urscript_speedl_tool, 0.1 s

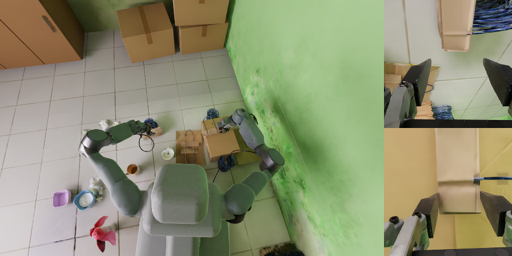R 238 1330 563, -30 95 8, -23 -16 96, 47. L -286 1389 581, 29 90 32, -35 -21 91, 60. Camera 1550, 2 92 40, 100 -2 0

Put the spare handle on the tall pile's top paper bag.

speedl(in_tool([-0.070, -0.013, 0.020, 0.01, 0.04, -0.08]), a=5) # right
rq_move(162) # right
speedl(in_tool([0.050, 0.015, 0.073, -0.05, -0.02, -0.05]), a=5) # left
rq_move(101) # left
